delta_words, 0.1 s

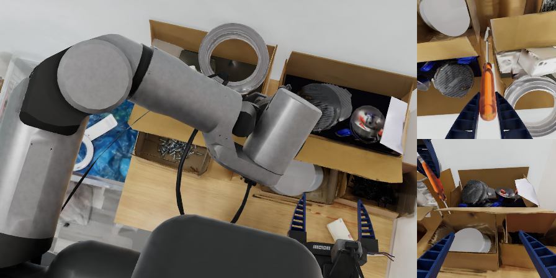R 235 1000 72, 9 26 96, 99 5 -11, 102. L 121 930 241, 10 92 38, -95 -2 30, 23. Camera 1146, 0 98 20, 100 0 0

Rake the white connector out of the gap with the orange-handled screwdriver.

L left 2 near 13 tipnear 5 tipleft 2 close 23
